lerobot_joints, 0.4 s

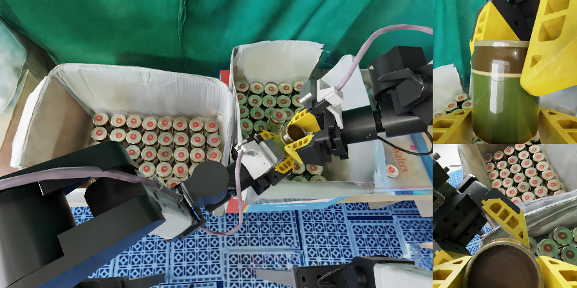R joints -4 80 58 -60 -52 -68, 261 -163 499, 14 78 -61, 94 -30 -16, 47. L joints -59 120 40 82 1 3, 257 -147 460, 51 -86 4, -86 -51 -6, 48. Camera 53 5 888, 46 -5 -89, -5 -100 3
{"right_j1.pos": -4.4, "right_j2.pos": 80.4, "right_j3.pos": 58.2, "right_j4.pos": -59.5, "right_j5.pos": -51.8, "right_j6.pos": -67.7, "right_grip.pos": 50, "left_j1.pos": -58.6, "left_j2.pos": 120.0, "left_j3.pos": 40.2, "left_j4.pos": 82.0, "left_j5.pos": 0.6, "left_j6.pos": 3.2, "left_grip.pos": 51}

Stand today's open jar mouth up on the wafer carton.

{"right_j1.pos": -4.4, "right_j2.pos": 80.2, "right_j3.pos": 58.2, "right_j4.pos": -59.5, "right_j5.pos": -51.8, "right_j6.pos": -67.6, "right_grip.pos": 43, "left_j1.pos": -58.7, "left_j2.pos": 120.1, "left_j3.pos": 40.4, "left_j4.pos": 82.0, "left_j5.pos": 0.2, "left_j6.pos": 3.3, "left_grip.pos": 85}
